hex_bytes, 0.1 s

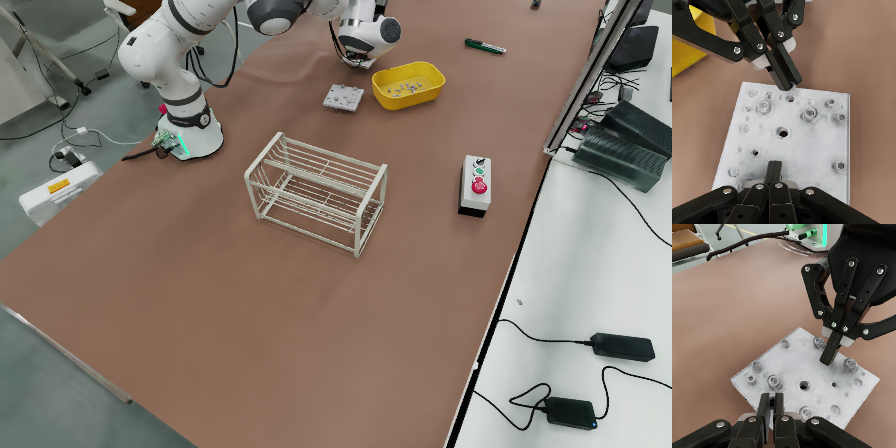R 74 808 1359, -22 65 73, 96 1 28, 8. L 114 819 1441, -20 84 -50, -93 0 37, 0. Camera 869, -1 81 59, 100 1 0

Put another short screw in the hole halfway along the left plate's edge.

80B7EA81C800800800FE9800800800800800800FFF
